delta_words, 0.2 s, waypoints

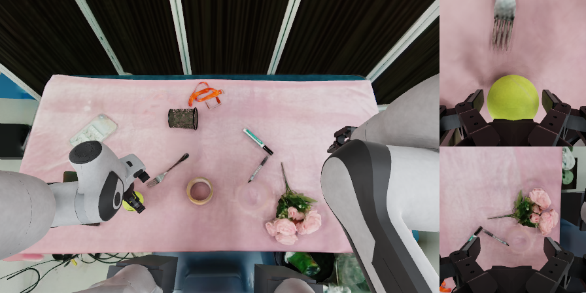R 266 531 146, 0 100 2, -9 2 -100, 85. L -287 812 118, 1 98 -18, 71 -13 -69, 78. Camera 849, 0 93 36, 100 0 0

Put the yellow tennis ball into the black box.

L right 0 tipaway 0 close 4
